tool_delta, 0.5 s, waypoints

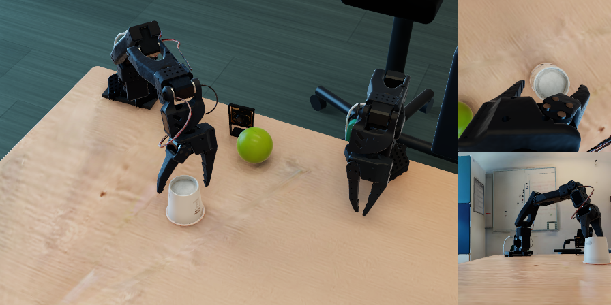R -52 876 865, 15 94 -31, -90 0 -44, 68. Camera 933, 0 68 73, 100 0 0

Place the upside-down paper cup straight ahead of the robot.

R501507500500502500491
